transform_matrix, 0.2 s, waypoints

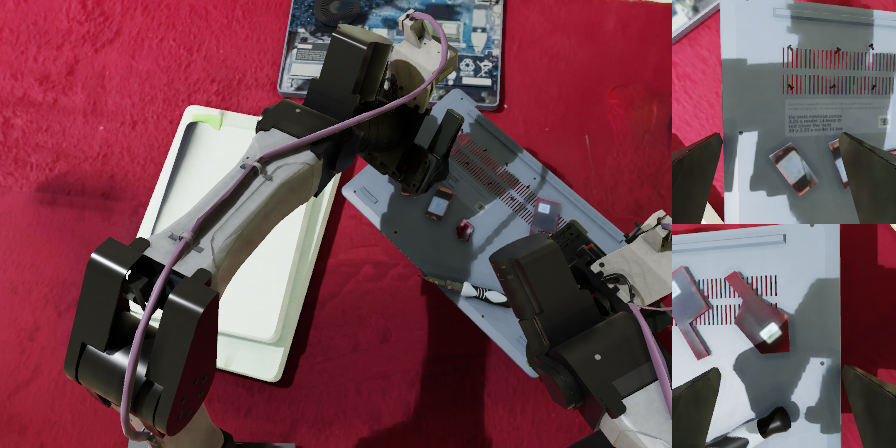R 206 -203 118, 59 -41 -69, -70 -70 -18, 87. L 381 -31 125, 39 -61 -69, -70 -69 21, 87. Camera 2 2 881, 35 8 -93, 3 -100 -7
right matrix: 0.408 -0.695 0.592 0.206 -0.591 -0.695 -0.410 -0.203 0.696 -0.182 -0.694 0.118; gripper: 0.087
left matrix: 0.605 -0.696 0.387 0.381 -0.401 -0.686 -0.607 -0.031 0.688 0.212 -0.694 0.125; gripper: 0.087

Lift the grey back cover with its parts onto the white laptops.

right matrix: 0.493 -0.551 0.673 0.223 -0.584 -0.783 -0.213 -0.172 0.644 -0.288 -0.708 0.129
left matrix: 0.682 -0.636 0.360 0.343 -0.293 -0.689 -0.663 -0.028 0.670 0.347 -0.657 0.137
